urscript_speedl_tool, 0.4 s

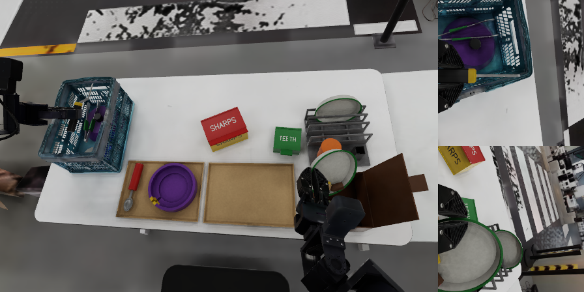R 121 669 210, 9 44 90, 95 24 -21, 5. L -543 630 430, 25 84 48, 95 -10 -31, 20. Camera 858, -15 90 41, 99 16 0

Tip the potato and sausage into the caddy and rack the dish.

speedl(in_tool([0.008, 0.025, -0.014, 0.02, 0.30, 0.26]), a=5) # right
rq_move(255) # right
speedl(in_tool([0.042, -0.061, 0.073, 0.07, 0.09, -0.16]), a=5) # left
rq_move(255) # left
